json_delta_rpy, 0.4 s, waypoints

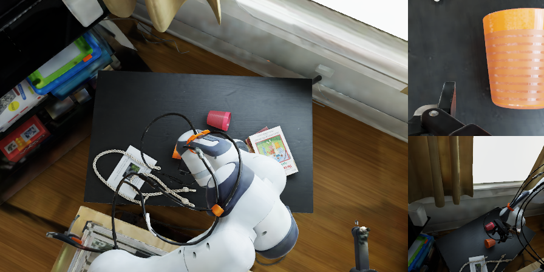R 413 55 92, -7 48 -87, 100 7 -4, 88. Camera 244 -82 1485, 18 8 -98, 35 -94 -2

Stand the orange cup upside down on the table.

{"arm": {"position": {"x": 14.7, "y": -9.2, "z": -7.8}, "rotation": {"roll": 14.5, "pitch": -1.3, "yaw": 0.1}}}
